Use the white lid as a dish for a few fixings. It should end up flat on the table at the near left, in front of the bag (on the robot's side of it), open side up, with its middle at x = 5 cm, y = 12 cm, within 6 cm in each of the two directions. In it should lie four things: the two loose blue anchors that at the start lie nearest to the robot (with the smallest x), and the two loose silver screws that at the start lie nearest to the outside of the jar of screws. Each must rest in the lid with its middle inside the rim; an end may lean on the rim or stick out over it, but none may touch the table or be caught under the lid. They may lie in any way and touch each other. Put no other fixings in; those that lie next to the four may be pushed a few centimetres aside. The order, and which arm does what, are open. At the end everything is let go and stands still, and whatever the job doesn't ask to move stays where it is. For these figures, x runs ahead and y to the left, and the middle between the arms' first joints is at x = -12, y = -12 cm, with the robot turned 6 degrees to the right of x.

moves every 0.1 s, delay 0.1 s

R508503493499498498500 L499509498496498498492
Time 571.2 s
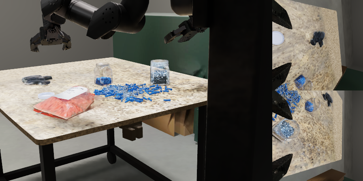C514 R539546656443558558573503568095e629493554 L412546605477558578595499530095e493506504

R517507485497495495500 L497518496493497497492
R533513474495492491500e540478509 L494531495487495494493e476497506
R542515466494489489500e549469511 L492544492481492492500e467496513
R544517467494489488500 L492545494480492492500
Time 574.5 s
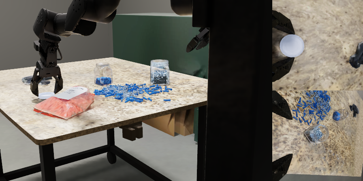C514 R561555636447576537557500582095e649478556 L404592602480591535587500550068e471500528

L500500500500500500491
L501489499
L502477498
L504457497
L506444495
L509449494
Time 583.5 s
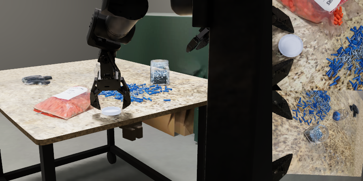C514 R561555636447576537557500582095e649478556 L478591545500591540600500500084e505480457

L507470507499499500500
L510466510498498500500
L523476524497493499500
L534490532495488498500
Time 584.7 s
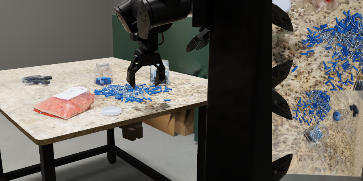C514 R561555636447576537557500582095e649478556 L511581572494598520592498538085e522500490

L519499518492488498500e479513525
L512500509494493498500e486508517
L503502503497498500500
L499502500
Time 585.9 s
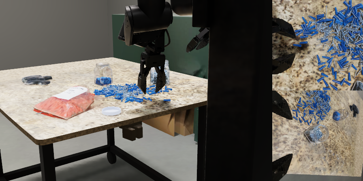C514 R561555636447576537557500582095e649478556 L516587580496599513591498542039e510505498

L495513499499502501481
L499506500500501500492
L499502499
hold
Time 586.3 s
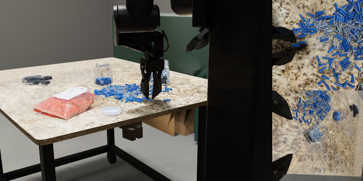C514 R561555636447576537557500582095e649478556 L514590580495599513591499541020e504506499

hold
L499500499500500501480
L499500499500500501481
L501500499500500500488
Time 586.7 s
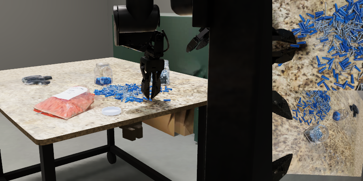C514 R561555636447576537557500582095e649478556 L514590580494599513591500541005e504506499

L500501499500500500495e491500499
L500501499500500500495e491500499
L499501499500501500495
hold
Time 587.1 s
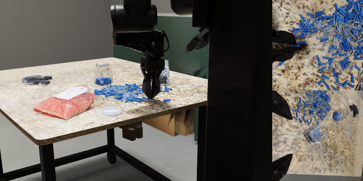C514 R561555636447576537557500582095e649478556 L515590580495599513591499541006e502506498

hold
L500489498
L500478497
L497471495
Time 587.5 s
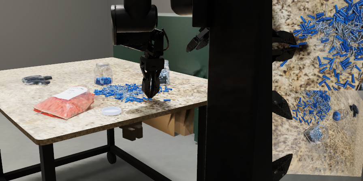C514 R561555636447576537557500582095e649478556 L514586578494599512592500540005e501505497

L492471490501501500495e485496486
L477482476502504501495e464490470
L464492464504507502495
L455497454504507502495
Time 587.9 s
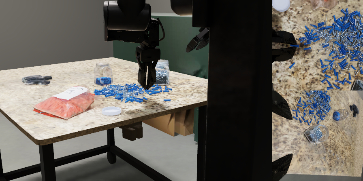C514 R561555636447576537557500582095e649478556 L506579570495599516594499535005e493501488

L453497451503507502495
L454497452502507502495
L458497454503507502495
L467504462502506502495
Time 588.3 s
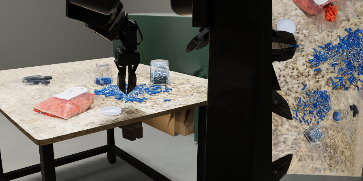C514 R561555636447576537557500582095e649478556 L487578554495597522597499526005e475486471

L476510467501505501495
L487519480
L493526486
L500523494
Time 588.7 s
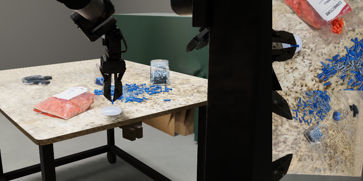C514 R561555636447576537557500582095e649478556 L479585545494597524598501521005e467476464

L501516498
L501508501
L502502501
L501500502
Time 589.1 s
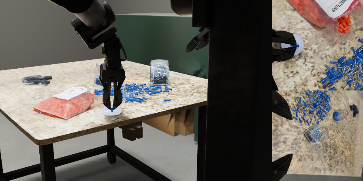C514 R561555636447576537557500582095e649478556 L478589544494597523598501521005e467477465

L501500502
L502500502
L502500502
hold
hold
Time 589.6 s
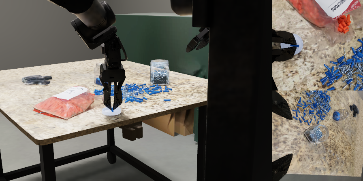C514 R561555636447576537557500582095e649478556 L479589544495597524598500521005e467477465

hold
hold
L500500500500500500522
L500499500500500500522
L502488502500501500519
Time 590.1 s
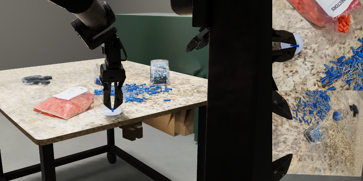C514 R561555636447576537557500582095e649478556 L479589544495597523598500521019e467477465

L505478504500501500508
L508474508501504500500
L511476509501508500500
L516486513500517500500
